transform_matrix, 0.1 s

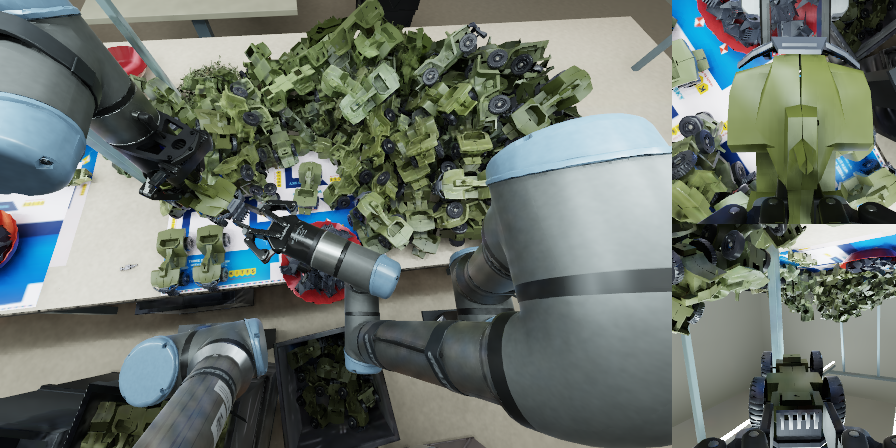R 277 168 305, 46 89 -1, -89 46 3, 37. L 325 260 330, -4 -1 -100, -89 46 3, 17. Camera 70 2 759, 37 -4 -93, -6 -100 2
right matrix: -0.028 -0.889 0.457 0.277 0.000 0.457 0.890 0.168 -1.000 0.025 -0.013 0.305; gripper: 0.037
left matrix: -0.461 -0.887 -0.042 0.325 -0.887 0.461 -0.006 0.260 0.025 0.034 -0.999 0.330; gripper: 0.017

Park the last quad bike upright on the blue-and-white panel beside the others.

right matrix: -0.026 -0.889 0.457 0.276 0.000 0.457 0.889 0.167 -1.000 0.023 -0.012 0.306; gripper: 0.052
left matrix: -0.460 -0.887 -0.041 0.325 -0.888 0.461 -0.005 0.260 0.023 0.034 -0.999 0.331; gripper: 0.000
